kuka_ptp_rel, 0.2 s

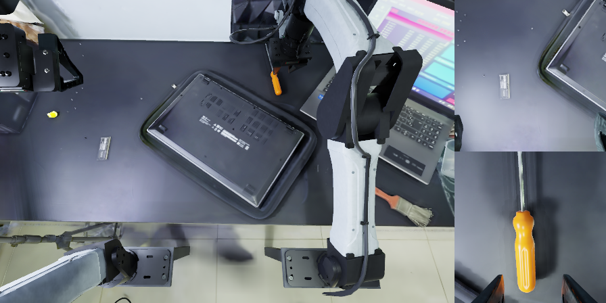R joints 9 146 142 -78 0 2, 514 -154 67, 13 1 -99, 11 -99 0, 42. L joints 13 77 98 -84 6 10, 274 277 303, 46 0 -89, 2 -100 2, 98. Camera 55 2 557, 38 0 -93, 1 -100 0

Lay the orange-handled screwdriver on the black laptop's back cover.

R: PTP_REL {A1 -0.06, A2 0.16, A3 -0.68, A4 0.56, A5 -0.01, A6 -0.05}
R: GRIP(42.3)
